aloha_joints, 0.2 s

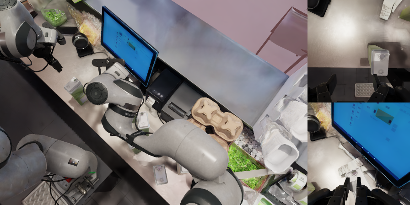R joints 16 51 66 -89 -83 130 64, 391 414 267, 45 41 -79, 68 -73 0, 17. L joints 25 -24 29 -141 13 119 44, 239 658 285, 0 0 -100, 0 -100 0, 71. Camera 155 -29 1106, 28 26 -92, 67 -74 0
[0.435, -0.414, 0.501, -2.453, 0.228, 2.069, 0.776, 0.80, 0.275, 0.889, 1.151, -1.557, -1.450, 2.261, 1.108, 0.19]

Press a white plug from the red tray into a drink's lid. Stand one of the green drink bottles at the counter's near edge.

[0.435, -0.415, 0.501, -2.453, 0.228, 2.069, 0.776, 0.80, 0.368, 0.980, 1.090, -1.416, -1.481, 2.272, 1.069, 0.00]
